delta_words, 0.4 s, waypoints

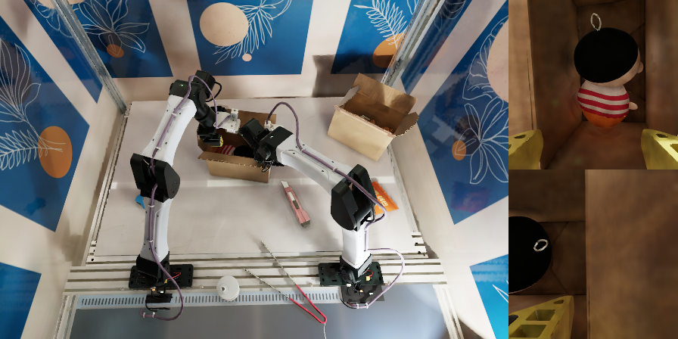R 45 842 535, 8 87 48, 98 0 -18, 27. L -118 799 599, 37 92 10, -19 18 -97, 64. Camera 998, -1 87 50, 100 1 0

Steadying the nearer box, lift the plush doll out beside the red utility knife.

R up 1 away 3 tipnear 1 ccw 1 tipright 1 close 27 L left 4 down 4 away 2 ccw 1 tipleft 1 open 1
